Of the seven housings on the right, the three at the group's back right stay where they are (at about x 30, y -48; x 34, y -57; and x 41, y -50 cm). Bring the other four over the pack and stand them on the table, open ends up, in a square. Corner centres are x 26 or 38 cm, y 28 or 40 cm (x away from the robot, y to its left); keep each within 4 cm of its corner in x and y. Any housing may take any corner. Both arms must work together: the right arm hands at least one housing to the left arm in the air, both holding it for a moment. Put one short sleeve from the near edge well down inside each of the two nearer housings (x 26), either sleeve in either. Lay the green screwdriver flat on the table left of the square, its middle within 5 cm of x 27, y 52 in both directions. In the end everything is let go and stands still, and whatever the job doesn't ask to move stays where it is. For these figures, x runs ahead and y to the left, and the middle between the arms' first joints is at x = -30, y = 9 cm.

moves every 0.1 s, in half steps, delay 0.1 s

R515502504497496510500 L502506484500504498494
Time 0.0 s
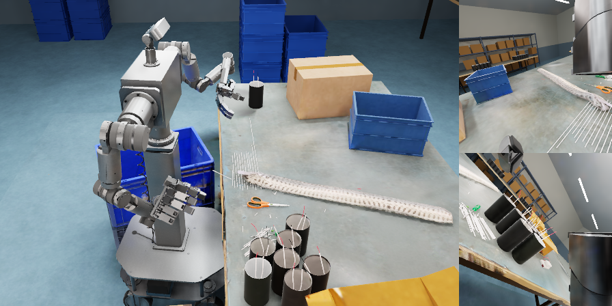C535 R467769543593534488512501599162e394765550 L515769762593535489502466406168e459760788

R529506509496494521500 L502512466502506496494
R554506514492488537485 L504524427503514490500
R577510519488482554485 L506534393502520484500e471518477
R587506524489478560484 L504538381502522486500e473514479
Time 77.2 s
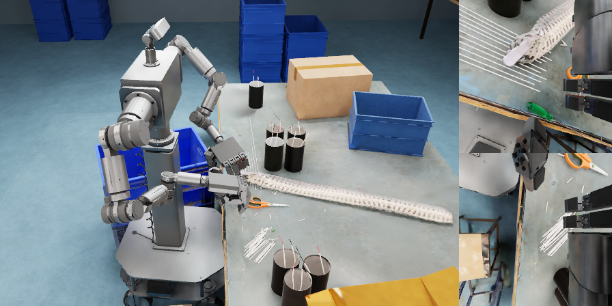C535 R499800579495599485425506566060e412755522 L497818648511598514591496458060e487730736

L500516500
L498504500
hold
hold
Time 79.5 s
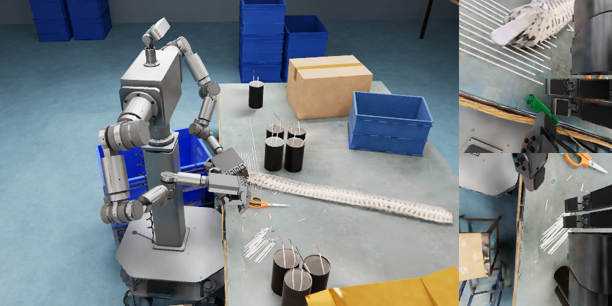C535 R499800579495599485425506566060e412755521 L497826645511598513591495459013e480740736

L506454534e543470541
L506468534e533480538
L501478526
L504490516
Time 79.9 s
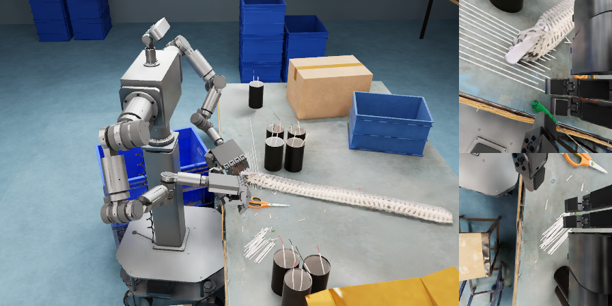C535 R499800579495599485425506566060e412755521 L498819651512599513591495459013e487735741

L502498504
hold
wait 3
L500504496500500500507
L499506492500502500507
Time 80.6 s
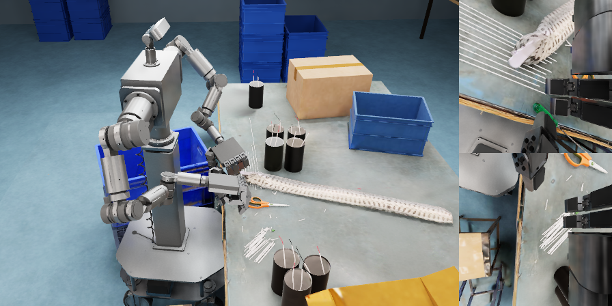C535 R499800579495599485425506566060e412755521 L499819652512598513591494459018e487734742

L496510486500504498518
L496512480500506498516
L495518478500506498527
L498522480500506498521
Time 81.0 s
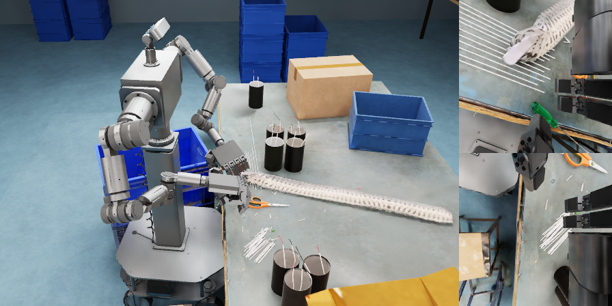C535 R499800579495599485425506566060e412755521 L499822648514598513590493456052e485737740

L496532486500504500506
L499538492
L500532496
L500526500
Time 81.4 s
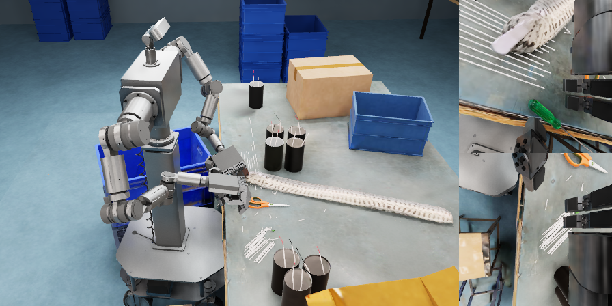C535 R499800579495599485425506566060e412755521 L498829646514598513589493454059e481741738

L498516500
L498510500
L500504500
hold
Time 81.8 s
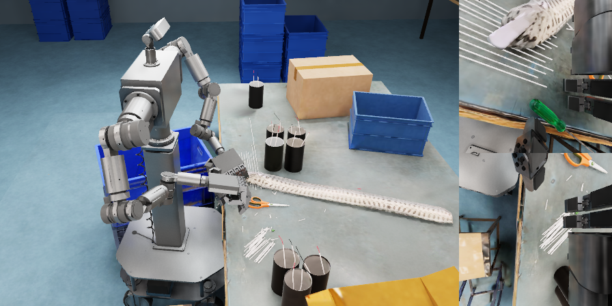C535 R499800579495599485425506566060e412755521 L498831646514598512589493454059e478743737

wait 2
L498502500
L498502500500500498500
L498502498498500498487
L498504496498500498487
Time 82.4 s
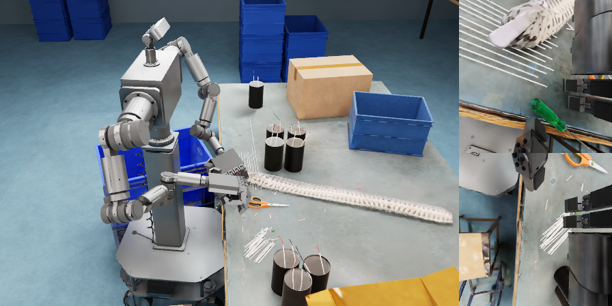C535 R499800579495599485425506566060e412755521 L498831646515598512589492454051e478744737

L500504496497500494487
L502504498497500494491
L502504500497500494489
L502504498497500492491
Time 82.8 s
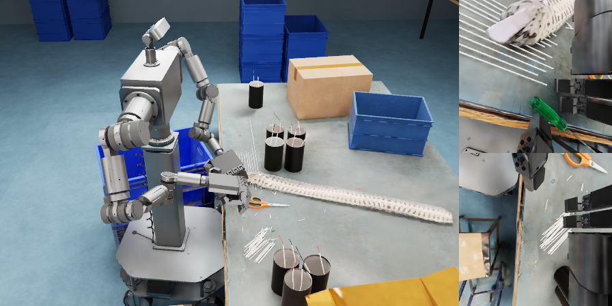C535 R499800579495599485425506566060e412755521 L498832645518598510588489455033e475746736

L500504500497500492487
L500502500497500492489
L500502500497500494495
L498502500497500494500e491516509
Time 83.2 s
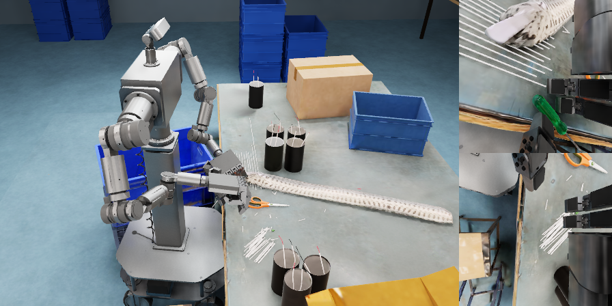C535 R499800579495599485425506566060e412755521 L498832645523597507588483455021e473748736

Le493514511
hold
hold
hold
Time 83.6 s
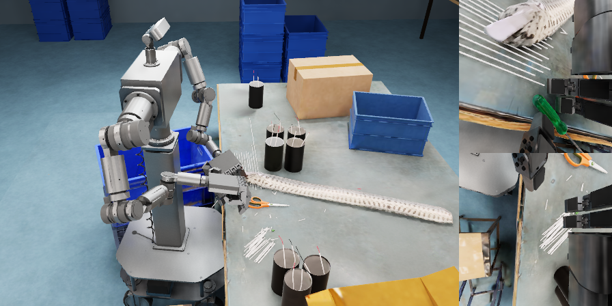C535 R499800579495599485425506566060e412755521 L498832645524597506587481455021e472750737

hold
hold
L500496500
L500492500
L500482500
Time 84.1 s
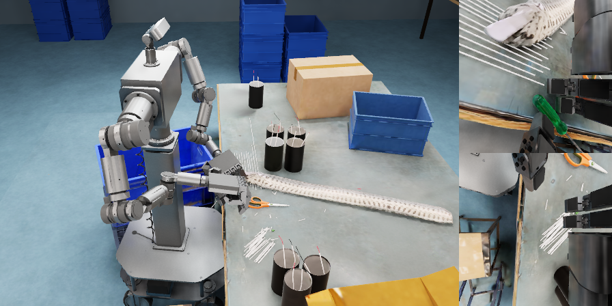C535 R499800579495599485425506566060e412755521 L498832645525597507587481455021e473749738

L502476500
L502464504
L501454508
L504456518
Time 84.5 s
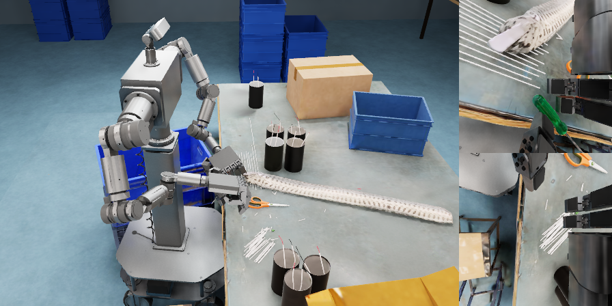C535 R499800579495599485425506566060e412755521 L498824645525597507587481455021e479745741

L505462526
L505474524
L505482522
L501492512
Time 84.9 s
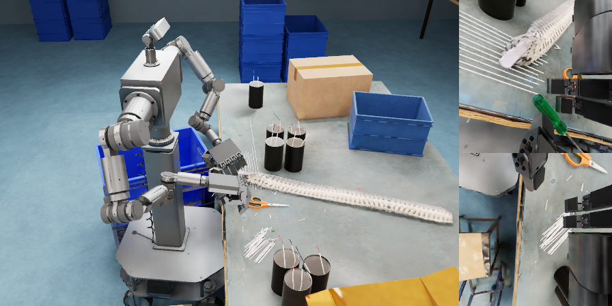C535 R499800579495599485425506566060e412755521 L498818650524597507587481455021e484740745

hold
hold
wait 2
L507498521500498500500
L509496541500496500500
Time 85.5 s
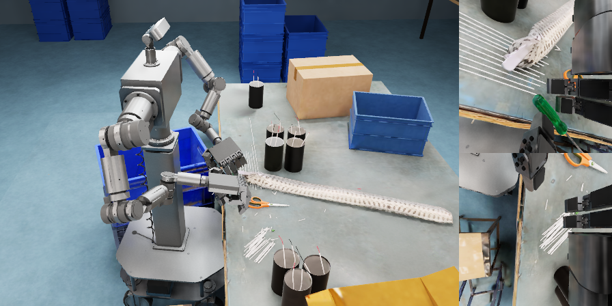C535 R499800579495599485425506566060e412755521 L499818652524597507587481455021e486739748

L517494577500492500500
L522490602500490500500
L528490624500488500500
L530488633500486500500
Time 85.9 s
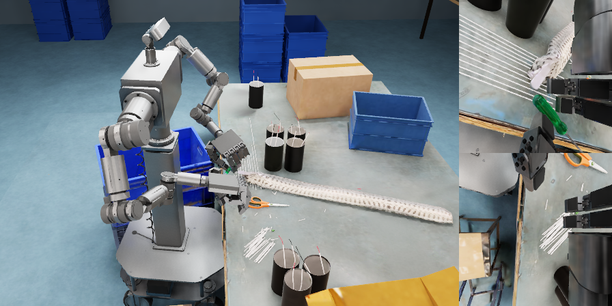C535 R499800579495599485425506566060e412755521 L503815673524597508590480462021e490735761

L532490635502486500500
L530488633502486500500e509464574
L534494637502480500500e502472568
L534498635500476500500
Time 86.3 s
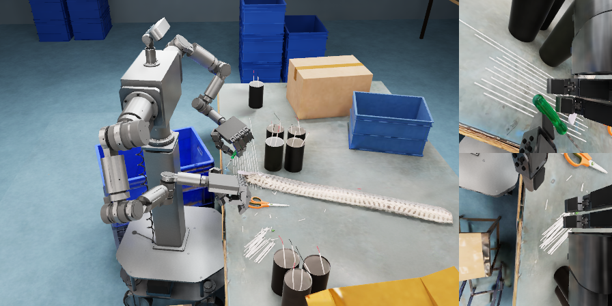C535 R499800579495599485425506566060e412755521 L510813702523597511594480473021e492730778

L535504625500472500500
L536508621502468500500
L537512625502464500500
L537514629500462500500
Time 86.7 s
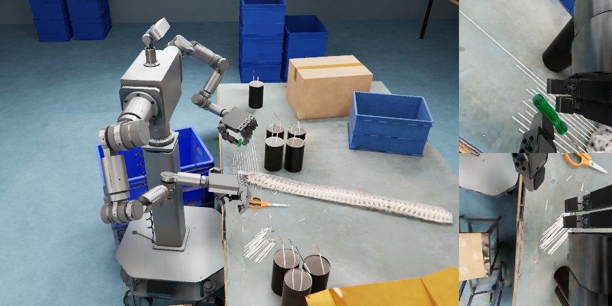C535 R499800579495599485425506566060e412755521 L518814729520597516598480496021e489729790

L537514629500460502500
L537512631500460502500
L539510628500462500500
L539512630502460500500
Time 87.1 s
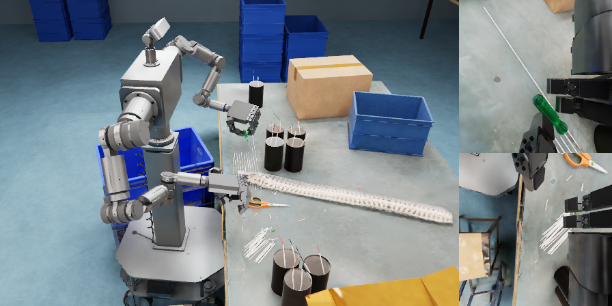C535 R499800579495599485425506566060e412755521 L527817757513597520595482526021e485729798

L540512618502462500500
L540512604500466500500
L551516560500472500500
L563518525502476500500e514514468
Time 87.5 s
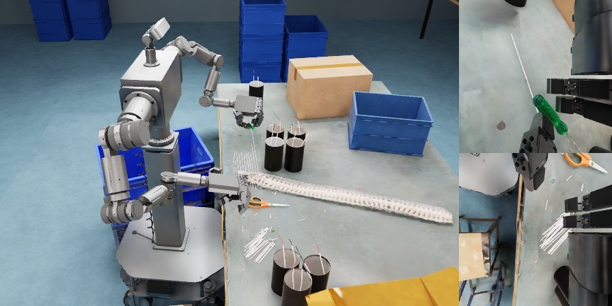C535 R499800579495599485425506566060e412755521 L537819780507597525584480550021e483730799

L573520489500480498500e521520451
L578524465500484498500
L576522461500486500500
L570520464500486500500
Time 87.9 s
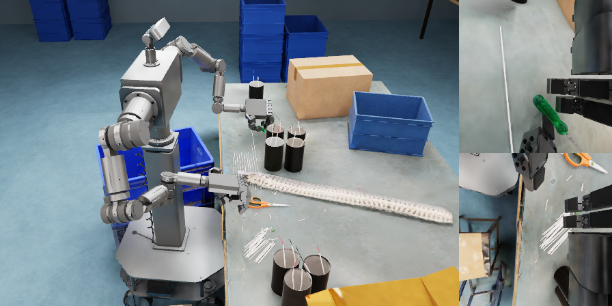C535 R499800579495599485425506566060e412755521 L553824775504597525577481561021e486735790

L559520471498488498500
L543524475498492498500e506522429
L521524488e503518439
L505522493
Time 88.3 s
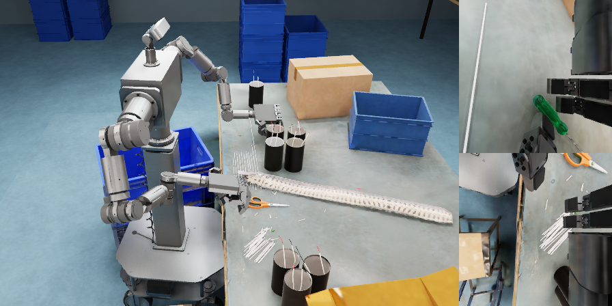C535 R499800579495599485425506566060e412755521 L562829769503597524573481566021e487739779

L502514498500500502500
L498510496
L500500500496500504512
L498496498495500507512
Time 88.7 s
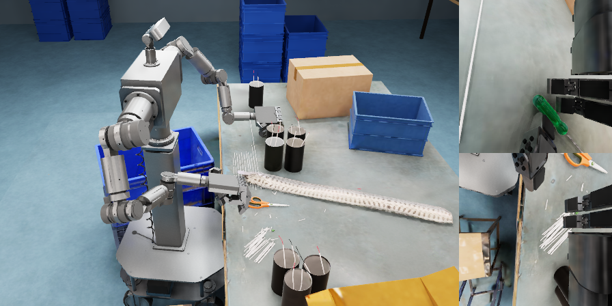C535 R499800579495599485425506566060e412755521 L562832769501597523573483566028e488740776

L498494498493500507515e516476500
L500490502493500507511e516472500
L498478500497500506518
L500466498498500504514
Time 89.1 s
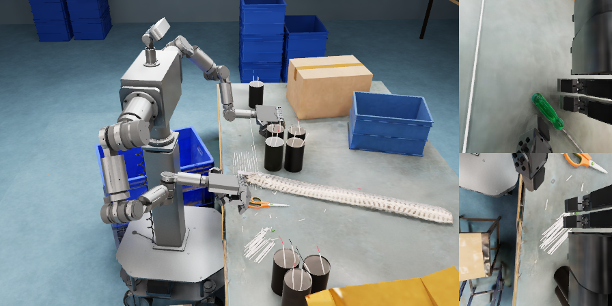C535 R499800579495599485425506566060e412755521 L561829769496598519574491567054e491733778

L489448505
L476432515
L456426523
L440426535
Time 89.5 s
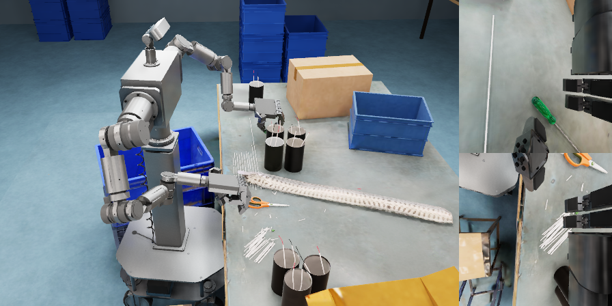C535 R499800579495599485425506566060e412755521 L556816771495598518574491566059e493722785

L453444528
L466460520
L485480512
L496496504e495500513
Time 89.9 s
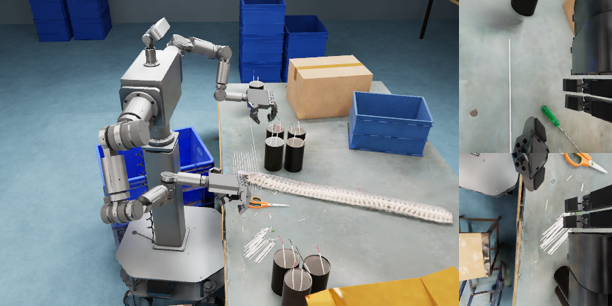C535 R499800579495599485425506566060e412755521 L548807776495598519574491567059e493714792

Le495504511
hold
hold
hold
